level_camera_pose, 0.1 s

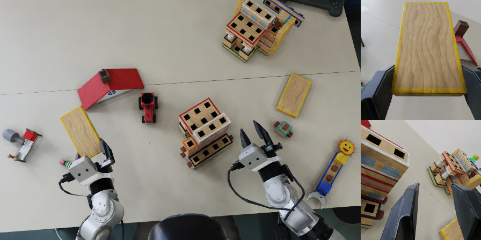R 168 790 238, -34 16 93, 71 -60 36, 34. L -224 831 198, -37 28 88, 87 -24 44, 63. Camera 950, 0 95 31, 100 0 0
R542698309466516593571440536034 L444708300463528588587476544063

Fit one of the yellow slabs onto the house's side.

R540696309464512593564431533035 L453703304473521594591473532049
